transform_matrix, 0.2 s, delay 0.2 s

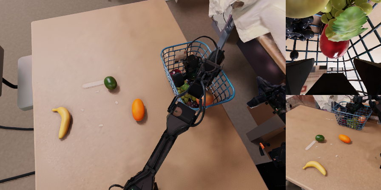R 471 -340 83, 67 30 -68, -36 93 6, 80. Camera 4 -15 842, 45 -13 -88, -26 -97 1
matrix: -0.649 -0.356 0.673 0.471 -0.199 0.932 0.302 -0.340 -0.735 0.062 -0.676 0.083; gripper: 0.080

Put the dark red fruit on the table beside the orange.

matrix: -0.646 -0.356 0.675 0.474 -0.203 0.933 0.297 -0.340 -0.736 0.055 -0.675 0.081
